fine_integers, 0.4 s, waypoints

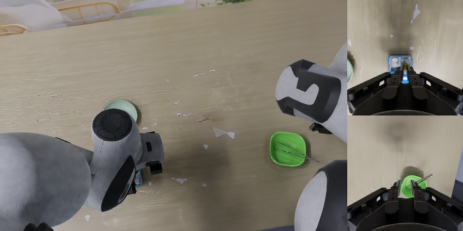R 338 -433 133, 0 0 -100, -100 -1 0, 24. L 317 31 40, -2 2 -100, -100 1 2, 8. Camera 48 -25 983, 40 -8 -91, -21 -98 0
33813,-43347,13279,22289,-22118,-16,2413,31749,3114,3993,22128,-22296,-374,829

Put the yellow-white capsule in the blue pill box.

33802,-43339,13280,22290,-22118,-15,2399,32187,2289,3696,22248,-22135,-15,811
